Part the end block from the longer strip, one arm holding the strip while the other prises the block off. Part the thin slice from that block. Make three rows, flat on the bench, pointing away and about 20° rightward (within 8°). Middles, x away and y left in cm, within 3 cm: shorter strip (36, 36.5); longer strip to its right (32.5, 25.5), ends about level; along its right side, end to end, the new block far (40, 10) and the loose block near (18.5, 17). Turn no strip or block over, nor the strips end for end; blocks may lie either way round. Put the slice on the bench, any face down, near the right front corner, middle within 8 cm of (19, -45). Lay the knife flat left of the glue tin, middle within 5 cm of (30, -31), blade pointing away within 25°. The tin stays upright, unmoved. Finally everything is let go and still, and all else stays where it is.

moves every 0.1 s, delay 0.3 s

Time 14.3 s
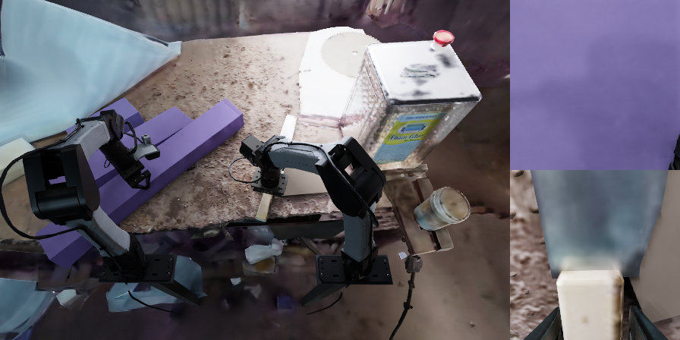C560 R509718353502600498596497472042 L403709360509600496569491428091

R501458500 L505505465496511500490
R502453499 L505504467497512501490
R493457502500507499500 L504504468498512501490
R485463505500513499500 L504504467498512501490
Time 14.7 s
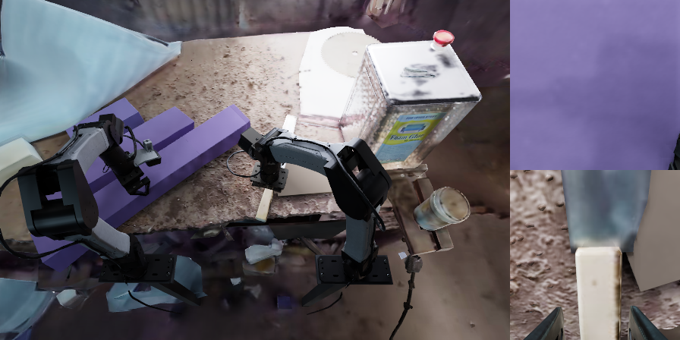C560 R508709353501600499596498472042 L406707353508600496563492423091

R472474510500522500500 L502504469498511501490
R462485511499528499500 L502504471497510501490
R456494512497533498500 L500507479497507501490
R455496513497535498500 L499509485496504502490
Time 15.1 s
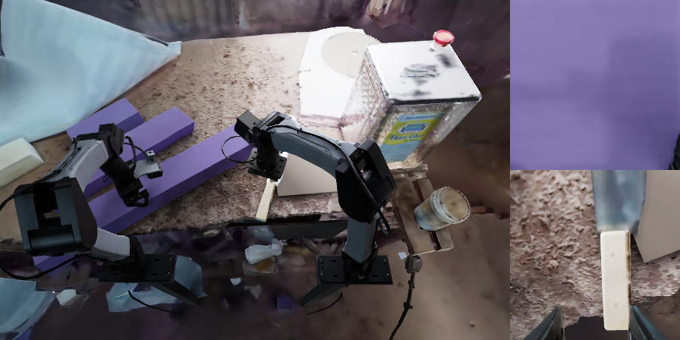C560 R504695357498600502593503464042 L408707345508600496554492416091

R456493514499537499500 L499511490496502502490
R458492514499538499500 L498511493497500502490
R466496511499536498500 L498512494497500502490
R473501508499533497500 L497513495498500502490
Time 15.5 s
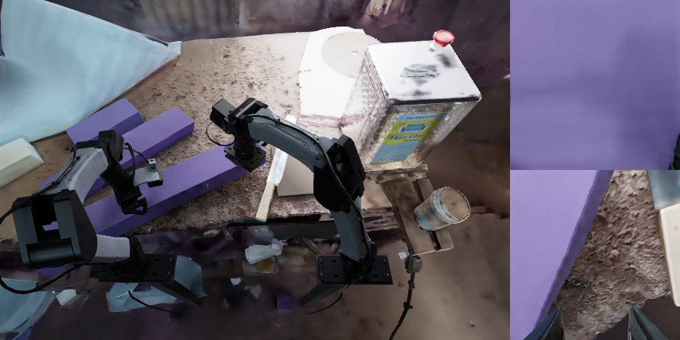C560 R487690363494600504579507439042 L408707340508600496547492412091

R486511502497525495500 L497511496498500502490
R493517500497517494500 L497510496498500502490
R502524497497510493500 L497508496498499502490
R504527497497506493500 L497508496497499502490
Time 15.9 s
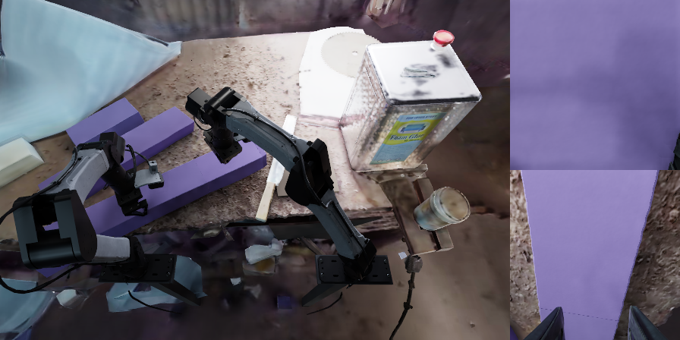C560 R472686368490599508555512417042 L409709340509600495547492412091

R504522497498503494500 L497508495497499502490
R499510500501501497500 L497508495497499502490
R498506501 L497507495497499502490
R499506501 L498504497
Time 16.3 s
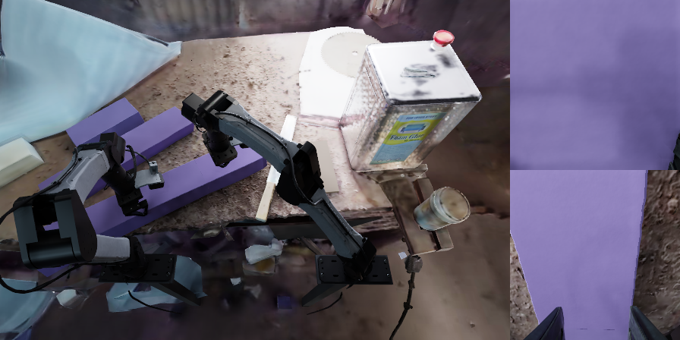C560 R472691368495600504546506411042 L409709340508600496547492412091

R499506500 L498502499
R499505500 L499501500
R500505499
R500505500
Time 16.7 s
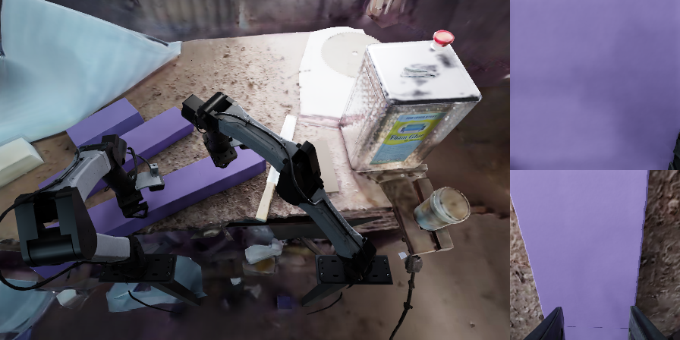C560 R472692368495600505545506411042 L408711339508599493547491412091

R501505500
R501504501
R500504500
R500503500
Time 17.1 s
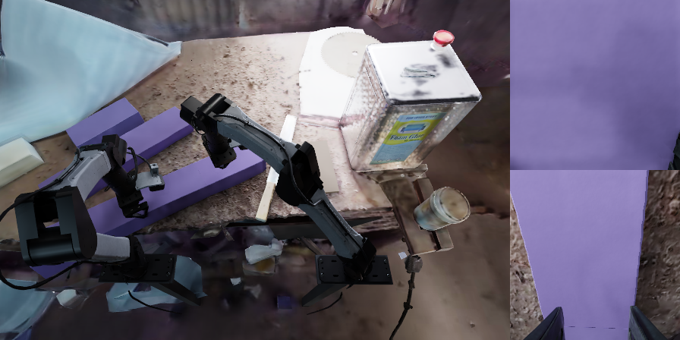C560 R471692368496600506546507411042 L408711339507599493547491412091

R500503500
hold
hold
hold
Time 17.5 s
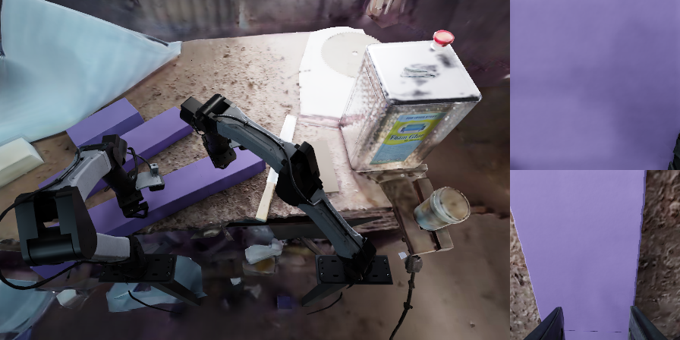C560 R472693368497600506546507411042 L408711339507600493547491412091

hold
hold
hold
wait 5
R499502501500499500540
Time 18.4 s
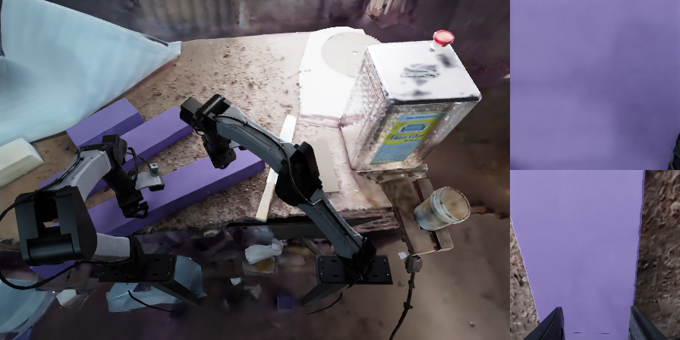C560 R471693368497600506546507411042 L408711339506600493547491412091

R498504503500499501540
R497507504500499500537
R497511505500499500517
R497515505500499500509
R498517504
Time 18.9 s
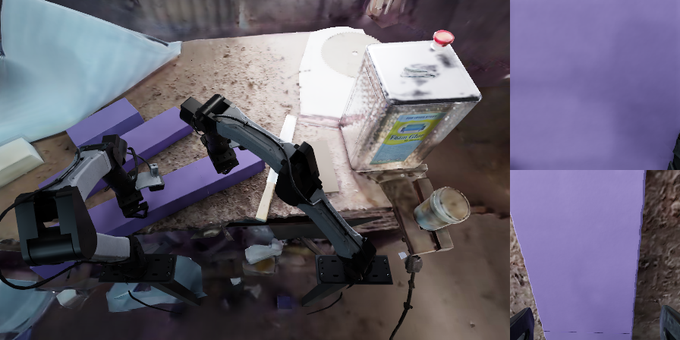C560 R471693368497600506546507411085 L408711339506600493547491412091

R499522503499499500500
R499523504
R497518505500499502500
R496514505500498503500
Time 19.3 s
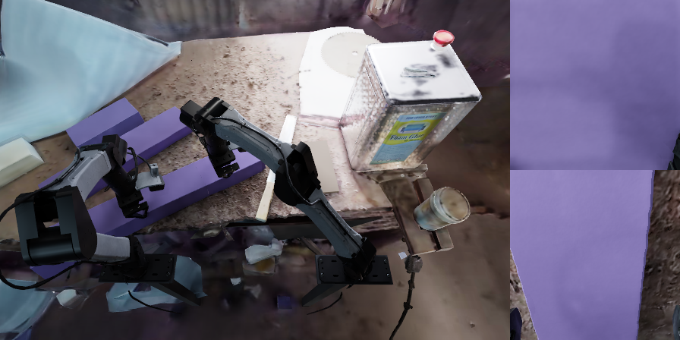C560 R471698368499600505546505411097 L408711339506600493547491412091

R493506507503498504500
R493506508504498504500
R493504511505498505500
R491502515507499506500
